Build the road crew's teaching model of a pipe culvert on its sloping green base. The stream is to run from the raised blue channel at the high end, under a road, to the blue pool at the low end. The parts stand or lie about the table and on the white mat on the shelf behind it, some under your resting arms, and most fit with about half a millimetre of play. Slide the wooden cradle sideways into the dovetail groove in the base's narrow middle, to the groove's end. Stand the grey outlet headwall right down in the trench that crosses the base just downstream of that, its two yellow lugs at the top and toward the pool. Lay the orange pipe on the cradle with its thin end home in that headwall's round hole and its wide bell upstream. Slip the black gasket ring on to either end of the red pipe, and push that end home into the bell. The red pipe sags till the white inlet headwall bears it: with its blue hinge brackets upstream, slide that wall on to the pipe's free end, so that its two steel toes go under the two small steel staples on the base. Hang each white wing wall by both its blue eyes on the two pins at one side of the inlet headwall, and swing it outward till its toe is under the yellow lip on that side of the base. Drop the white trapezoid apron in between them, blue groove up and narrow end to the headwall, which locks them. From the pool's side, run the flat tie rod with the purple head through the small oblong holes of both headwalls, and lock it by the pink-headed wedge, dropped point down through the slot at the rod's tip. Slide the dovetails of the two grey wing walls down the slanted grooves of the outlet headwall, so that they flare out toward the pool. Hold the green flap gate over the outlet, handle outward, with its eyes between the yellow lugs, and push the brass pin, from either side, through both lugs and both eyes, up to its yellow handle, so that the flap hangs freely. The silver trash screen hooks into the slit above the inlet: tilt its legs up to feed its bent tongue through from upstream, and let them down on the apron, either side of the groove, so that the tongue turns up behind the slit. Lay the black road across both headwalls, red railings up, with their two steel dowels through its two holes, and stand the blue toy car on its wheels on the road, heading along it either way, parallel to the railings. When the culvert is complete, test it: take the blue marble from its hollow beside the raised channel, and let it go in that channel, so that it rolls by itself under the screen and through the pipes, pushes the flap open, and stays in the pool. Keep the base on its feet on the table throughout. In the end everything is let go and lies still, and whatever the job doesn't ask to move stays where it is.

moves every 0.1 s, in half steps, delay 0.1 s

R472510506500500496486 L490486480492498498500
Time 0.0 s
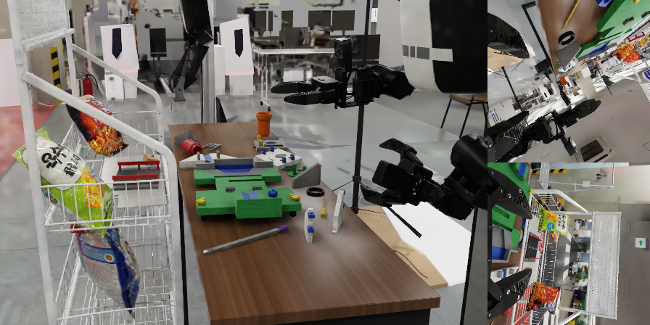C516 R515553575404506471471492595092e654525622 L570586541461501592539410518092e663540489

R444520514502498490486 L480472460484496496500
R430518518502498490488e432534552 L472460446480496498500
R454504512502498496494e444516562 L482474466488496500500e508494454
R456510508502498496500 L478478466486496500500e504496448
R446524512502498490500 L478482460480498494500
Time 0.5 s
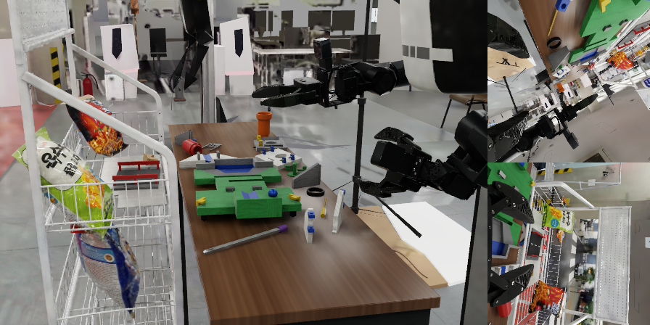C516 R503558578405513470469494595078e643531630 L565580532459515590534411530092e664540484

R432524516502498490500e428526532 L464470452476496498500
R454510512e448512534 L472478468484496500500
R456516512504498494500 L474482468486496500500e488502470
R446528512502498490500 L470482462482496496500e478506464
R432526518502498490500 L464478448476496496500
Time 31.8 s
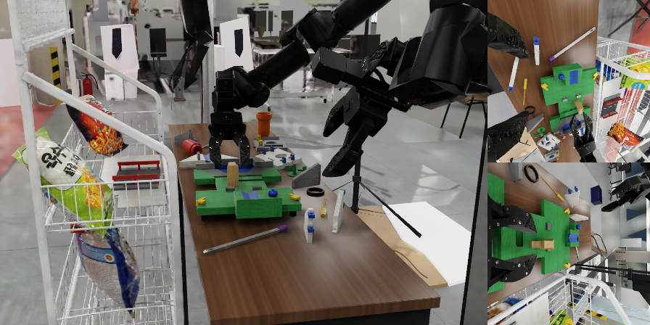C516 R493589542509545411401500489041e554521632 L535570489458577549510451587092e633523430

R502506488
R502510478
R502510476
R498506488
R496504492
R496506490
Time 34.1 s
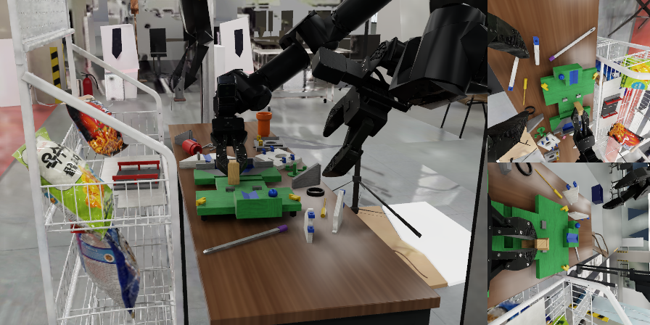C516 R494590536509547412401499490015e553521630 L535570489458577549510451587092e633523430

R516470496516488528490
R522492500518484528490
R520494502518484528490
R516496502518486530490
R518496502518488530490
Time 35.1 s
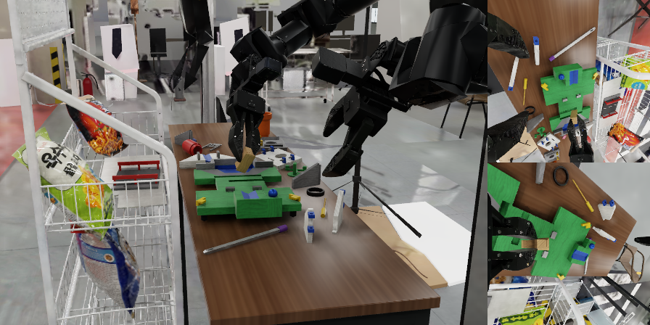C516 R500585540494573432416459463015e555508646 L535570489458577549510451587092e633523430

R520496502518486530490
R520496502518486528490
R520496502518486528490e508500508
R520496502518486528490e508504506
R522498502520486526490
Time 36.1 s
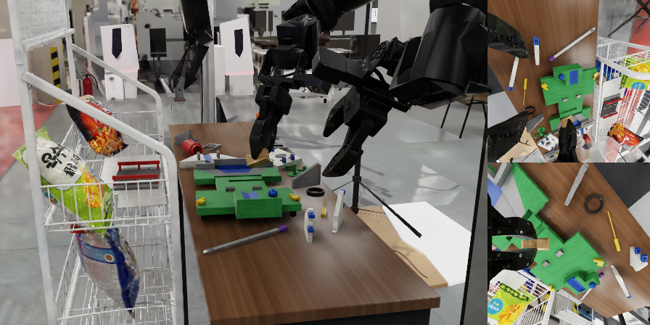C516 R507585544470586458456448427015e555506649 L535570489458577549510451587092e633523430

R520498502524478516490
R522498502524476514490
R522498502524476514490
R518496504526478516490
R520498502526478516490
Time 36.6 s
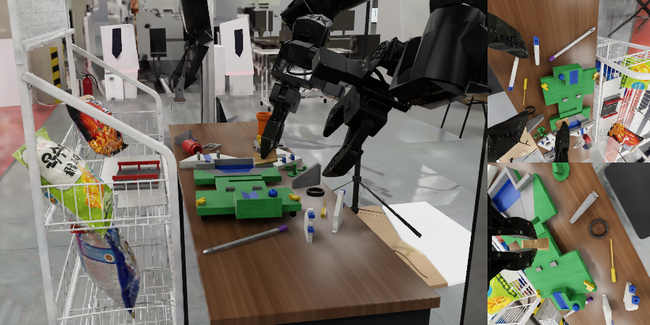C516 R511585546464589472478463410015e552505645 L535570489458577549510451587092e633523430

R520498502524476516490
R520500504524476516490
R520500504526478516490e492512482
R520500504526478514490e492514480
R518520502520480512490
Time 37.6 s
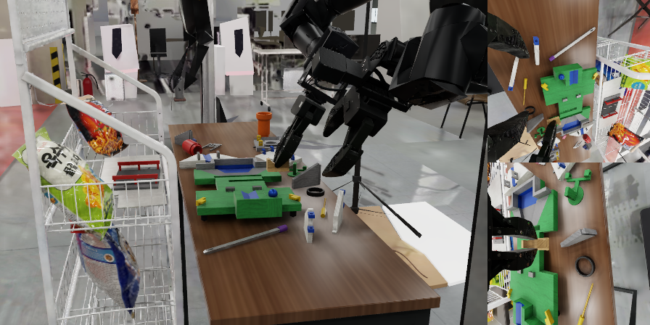C516 R518591549451586490511495401015e548510637 L535570489458577549510451587092e633523430

R500518498
R500516498
R500516498
R500516498
R500514498
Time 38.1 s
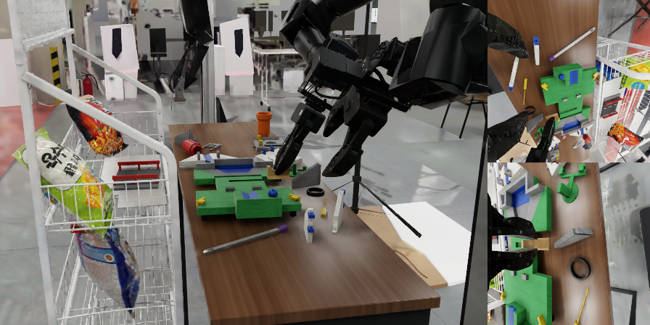C516 R518595549451586490511495401015e549511636 L535570489458577549510451587092e633523430

R500508500
hold
hold
hold
R494502496
R490506496500500498490
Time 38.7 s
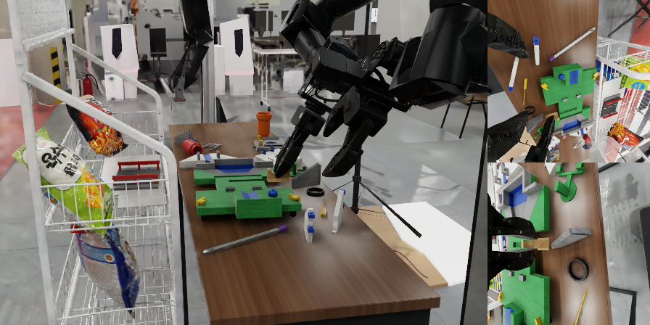C516 R518597549451586490511495401015e549512636 L535570489458577549510451587092e633523430

R488506496
R488500496
R494498496
R498496498
hold
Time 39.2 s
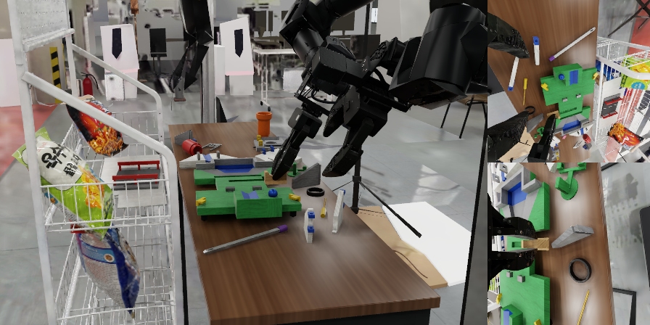C516 R517598549452587490511495401015e549512635 L535570489458577549510451587092e633523430

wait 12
R498500500
hold
R496500500
R496500500
R494500500
R494502500
R494502500
R494500498
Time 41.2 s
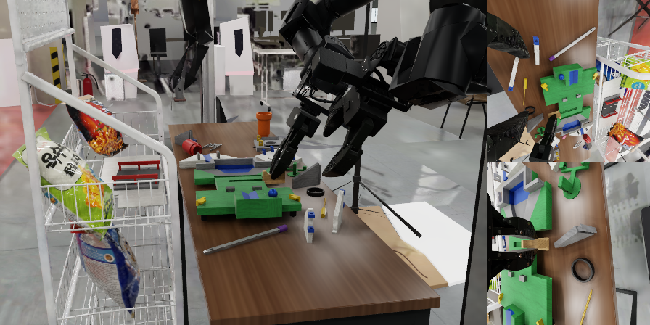C516 R515597548452587490511495401016e548511635 L535570489458577549510451587092e633523430

R494500498
R494500498
R496500498
hold
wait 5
R498500500
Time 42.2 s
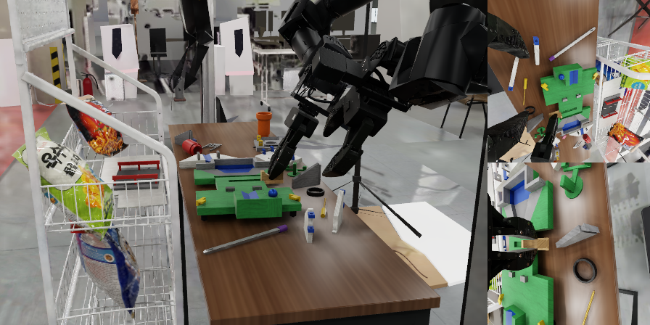C516 R515597548452587490511495401016e548511635 L535570489458577549510451587092e633523430

R494500500
R494500500
R494500498
R494500498
R492500498
R492500500
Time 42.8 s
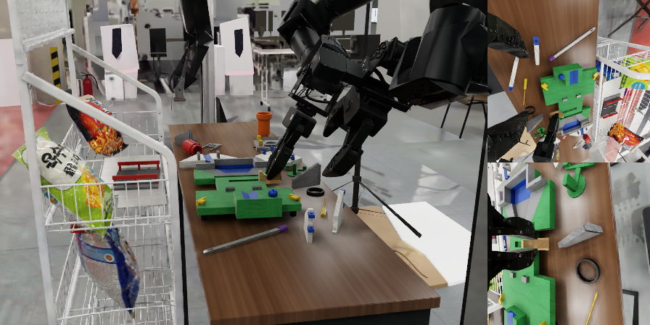C516 R513597548452587490511495401016e548511635 L535570489458577549510451587092e633523430

R494500500
R494500500
R494500500
R492500498
R492500498
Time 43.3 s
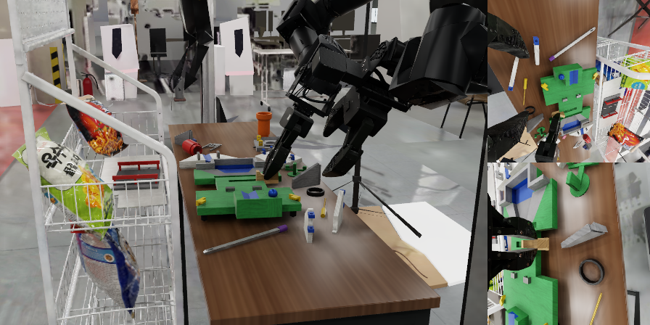C516 R511597548452587490511495401016e547511634 L535570489458577549510451587092e633523430

R496500500500498498514
R500500500500498498510
R500500500500500500508
hold
hold
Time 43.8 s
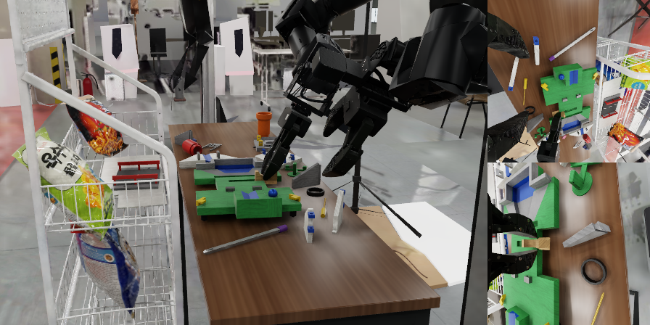C516 R511597548452587489512494401024e547510634 L535570489458577549510451587092e633523430

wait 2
R514500502
R528500504
R538500504
R538500504
R538500504
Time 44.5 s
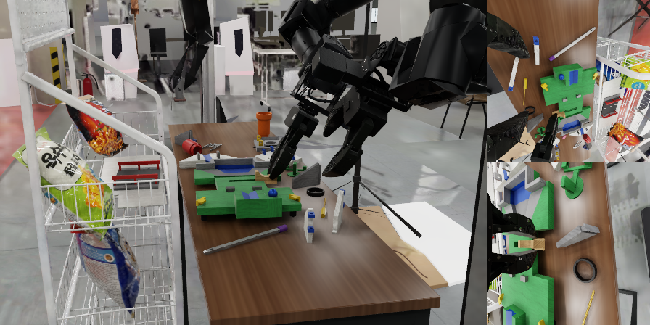C516 R515597548452587490511495401024e548511635 L535570489458577549510451587092e633523430

R536502504498502498500
R524502504
R510500502
R500500502
R500500500500500500483
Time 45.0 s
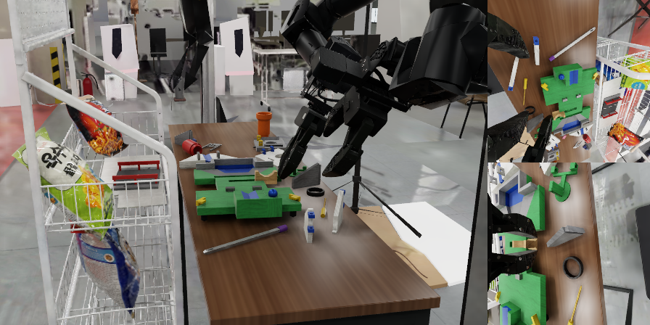C516 R521597549452587489511494401024e550512636 L535570489458577549510451587092e633523430

R500500500500500500483
R500500500500500500487
hold
hold
hold
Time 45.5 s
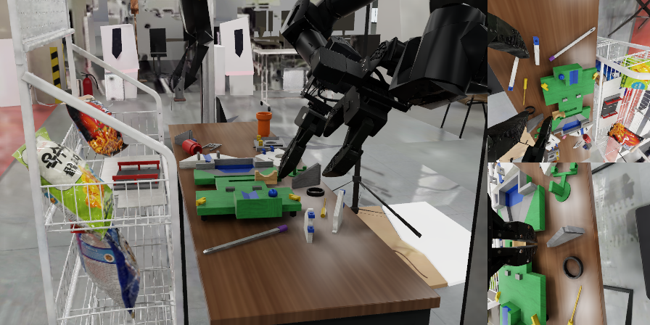C516 R521597549452587489511494401004e550512636 L535570489458577549510451587092e633523430

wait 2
R494500500
R488500500
R484500498
R482498498
R482498496
R482498494
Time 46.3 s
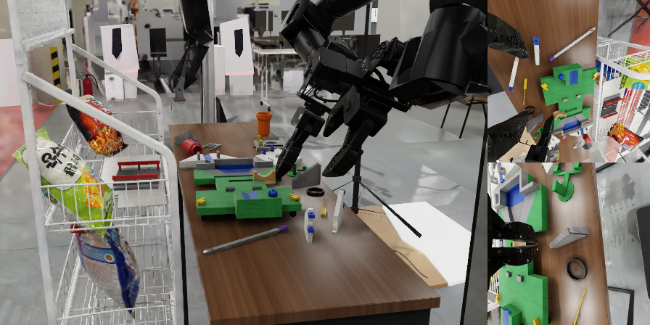C516 R518597549453587490510494401004e549512636 L535570489458577549510451587092e633523430

R482498494
R484498496
R490498496
R496498496
R498498496
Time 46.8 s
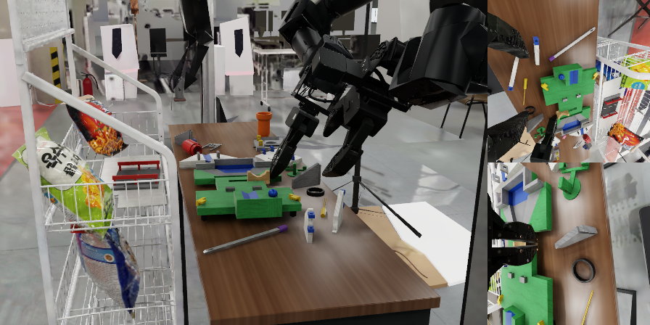C516 R515597549452587490510494401004e548511635 L535570489458577549510451587092e633523430

R498498498
R498498498
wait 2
R492500498
R484500498
R480498498
R482498498
R488500498
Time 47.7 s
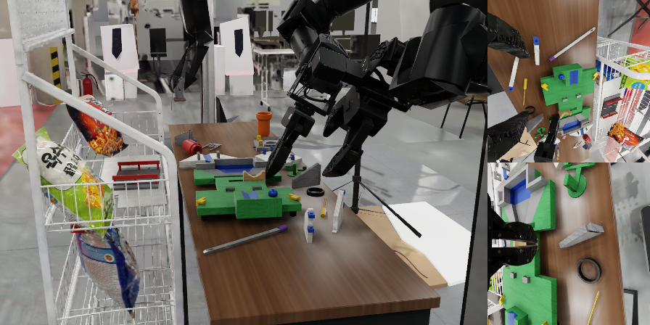C516 R512597548453587490511494401004e547510635 L535570489458577549510451587092e633523430

R488500498
R486500498
R486498498
R490500500
R492500498
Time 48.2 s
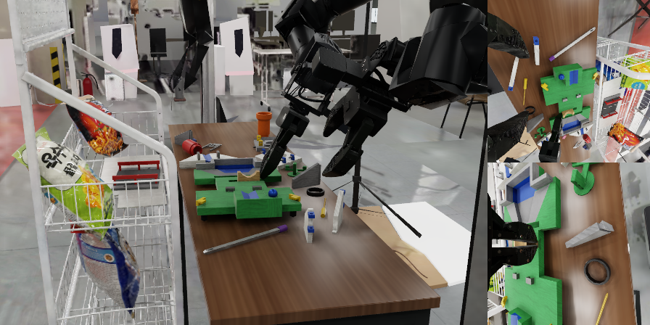C516 R509597548452587490511494401004e547510634 L535570489458577549510451587092e633523430

R496500498
hold
hold
hold
R494500500
R488500500
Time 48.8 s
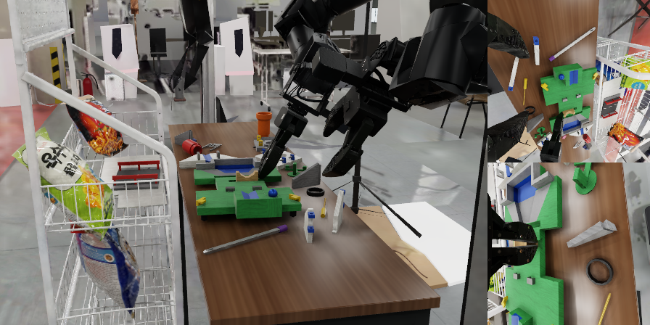C516 R509597547453587490511494401004e546510634 L535570489458577549510451587092e633523430

R484500498
R484498498
R486498498
R484500498
R490500498
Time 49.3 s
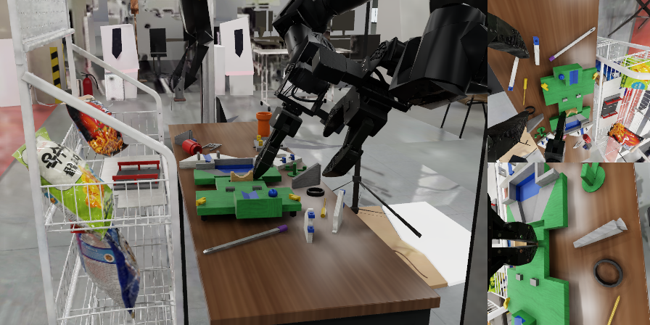C516 R505597547453587489511494401004e545509633 L535570489458577549510451587092e633523430

R492500500
R496500500
R494498500
R494498500
R496498500
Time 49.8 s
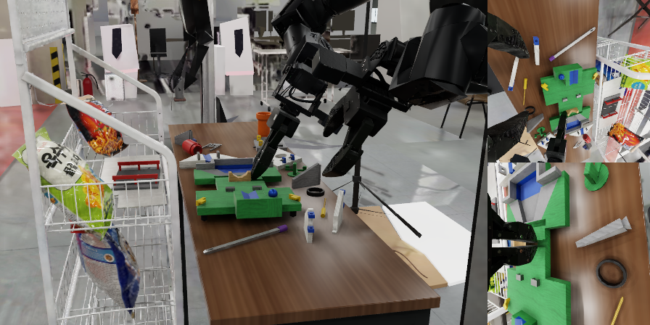C516 R504597547453588490511494401004e545509633 L535570489458577549510451587092e633523430

R496498500
R496498500
R496498500
R496498500
R496498500
R496498500
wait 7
R518470504
R538442508
R538444516494508496540
R530460524488518492540
R518484538484526488540
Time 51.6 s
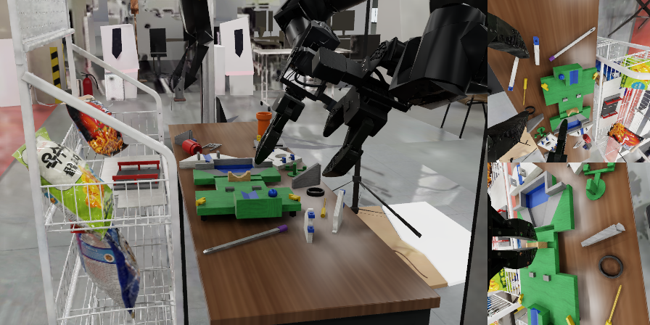C516 R507587550451587490505491401021e547506638 L535570489458577549510451587092e633523430

R520502538480528486540
R518510542482530486540
R520510540482530488540
R518510538480530488526
R522514540480530486514
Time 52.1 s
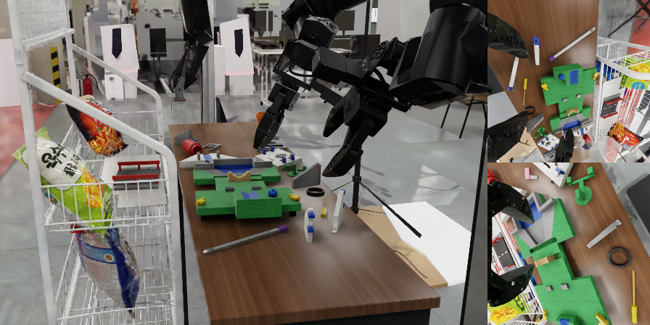C516 R507585560455588487476474406083e554505648 L535570489458577549510451587092e633523430

R518512540482530486505
R518510540482530486500
R518508538480530486500
R518510538480530486500e538494530
R518510538482530488500e538494528
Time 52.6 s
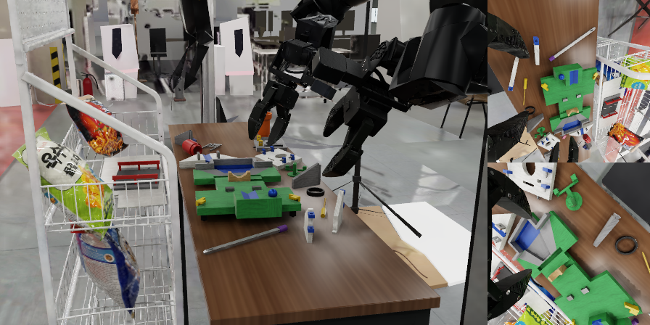C516 R507586570459590483448462423092e562502656 L535570489458577549510451587092e633523430

R518510538482530488500
R518510538482530488500
R516508540482530488500
R518508538484532488500
R516506540486534488500
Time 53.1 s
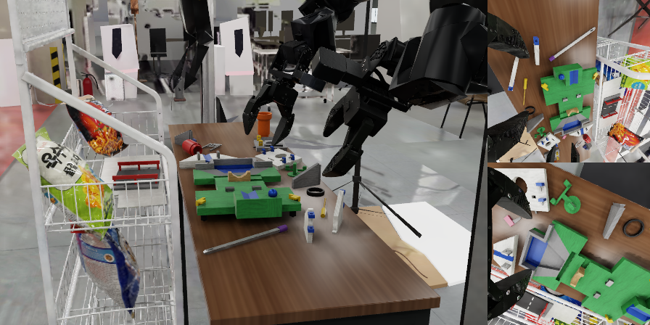C516 R508587581461590480426457449092e569498662 L535570489458577549510451587092e633523430

R518506536488532488500
R514504540490534490500
R516504536490534490500
R516504536490534490500
R514504538488534490500
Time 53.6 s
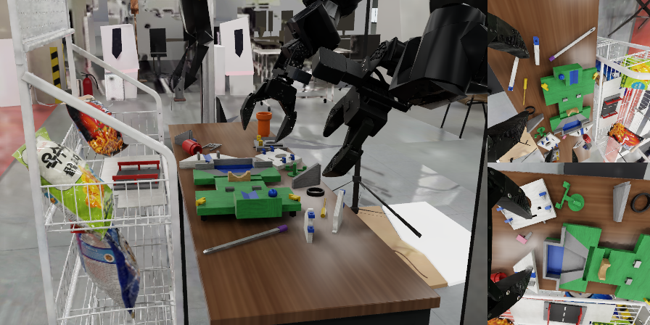C516 R509588592462591483411459480092e573494665 L535570489458577549510451587092e633523430

R514504538488534490500
R512504540490534490500
R510504540490534490500
R508504542490536492500
R508504542490536492500
